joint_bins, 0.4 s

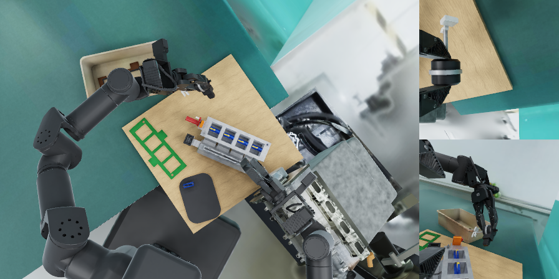R joints -11 -55 26 -108 -119 40 5, 413 -60 264, 33 92 -23, 17 -30 -94, 100. L joints -42 42 -42 -76 148 29 56, 559 194 151, 33 -44 -83, 61 -57 54, 42. Camera 356 33 1532, 4 3 -100, 50 -87 0

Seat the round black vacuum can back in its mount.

128 128 128 128 128 128 128 236 123 146 125 123 98 176 92 74
